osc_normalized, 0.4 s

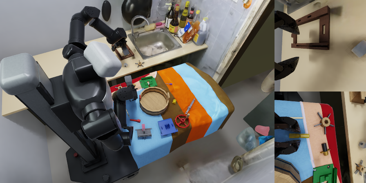R 262 141 26, 7 47 -88, 99 -15 0, 23. L 352 641 76, -4 50 -87, -100 -7 0, 71. Camera 32 -555 1146, 23 53 -82, 92 -40 0

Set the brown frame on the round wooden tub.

[0.001, -0.002, -0.001, 0.000, 0.000, 0.000, 0.50, -0.008, 0.049, -0.085, 0.000, 0.000, 0.000, -0.19]
